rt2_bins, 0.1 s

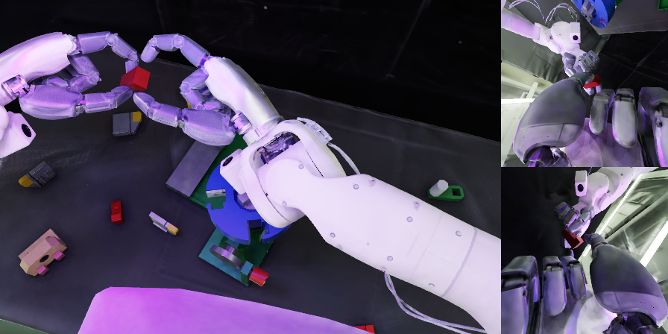R 446 194 369, -12 99 -2, -99 -13 -9, 41, tips -47 -68 201, -45 -118 201, -21 -75 99, -2 -79 92, 15 -87 82. L 450 222 350, 14 -87 -47, 99 10 11, 12, tips -42 86 193, -41 107 194, -20 75 102, 0 77 96, 19 83 84. Camera 187 3 796, 38 9 -92, 24 -97 0

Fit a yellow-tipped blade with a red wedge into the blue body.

0 128 129 128 128 128 128 141 128 128 128 128 128 128 128 128 128 128 128 128 128 128 128 128 128 128 128 128 128 255 128 128 128 128 128 128 128 128 128 128 128 128 128 128 128
